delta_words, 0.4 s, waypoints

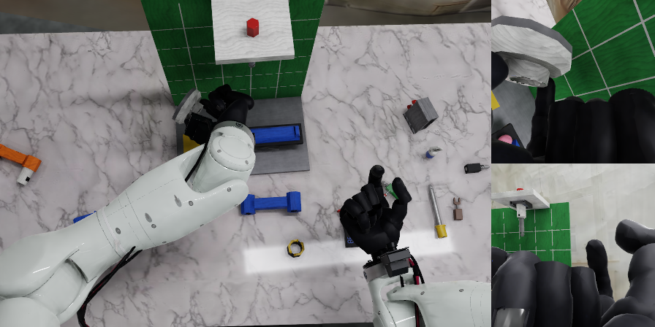R 242 841 234, 38 -63 68, 68 -31 -66, 19, tips -12 -143 194, -2 -162 187, -30 -137 94, -13 -136 82, 2 -128 80. L -95 932 392, -83 46 30, 47 30 83, 36, tips -39 143 188, -25 178 183, -29 139 85, -18 136 76, 1 130 70. Camera 1124, 0 96 29, 100 0 0

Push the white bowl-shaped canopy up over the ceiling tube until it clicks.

R right 0 tipaway 0 open 3t500500500i500500500 L right 25 up 16 away 4 tipaway 11 cw 7 tipleft 13 close 36t500500500i500501500
